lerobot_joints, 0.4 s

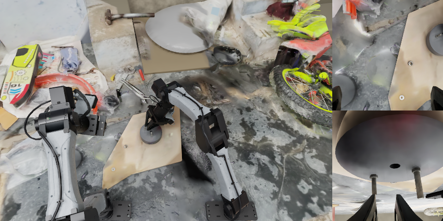R joints 33 137 121 -70 -37 99, 347 94 79, -28 54 -80, -90 -44 2, 20. L joints 15 65 78 -75 11 19, 248 286 261, 50 -6 -86, -11 -99 1, 91. Camera -133 35 907, 57 -2 -82, 0 -100 3
{"right_j1.pos": 32.8, "right_j2.pos": 136.5, "right_j3.pos": 120.7, "right_j4.pos": -70.3, "right_j5.pos": -37.1, "right_j6.pos": 98.6, "right_grip.pos": 21, "left_j1.pos": 15.4, "left_j2.pos": 65.4, "left_j3.pos": 78.1, "left_j4.pos": -74.5, "left_j5.pos": 11.1, "left_j6.pos": 19.0, "left_grip.pos": 93}

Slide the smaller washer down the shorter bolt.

{"right_j1.pos": 28.4, "right_j2.pos": 127.2, "right_j3.pos": 119.0, "right_j4.pos": -71.5, "right_j5.pos": -30.9, "right_j6.pos": 85.7, "right_grip.pos": 22, "left_j1.pos": 23.1, "left_j2.pos": 55.1, "left_j3.pos": 60.5, "left_j4.pos": -69.9, "left_j5.pos": 24.0, "left_j6.pos": 37.4, "left_grip.pos": 78}
